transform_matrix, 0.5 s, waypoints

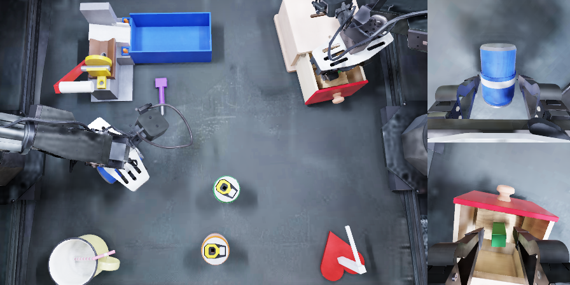R 159 -257 78, -1 0 -100, -37 93 1, 39. L -10 197 28, 8 6 -99, 77 62 11, 62. Camera -108 3 744, 18 0 -98, -2 -100 0
right matrix: -0.928 -0.372 -0.008 0.159 -0.372 0.928 0.003 -0.257 0.006 0.006 -1.000 0.078; gripper: 0.039
left matrix: -0.627 0.774 0.084 -0.010 0.779 0.624 0.064 0.197 -0.002 0.106 -0.994 0.028; gripper: 0.062

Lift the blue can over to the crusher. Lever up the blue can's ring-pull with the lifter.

right matrix: -0.928 -0.372 -0.009 0.159 -0.372 0.928 0.003 -0.258 0.007 0.006 -1.000 0.078; gripper: 0.000
left matrix: -0.625 0.776 0.079 -0.009 0.780 0.622 0.067 0.198 0.003 0.103 -0.995 0.027; gripper: 0.021
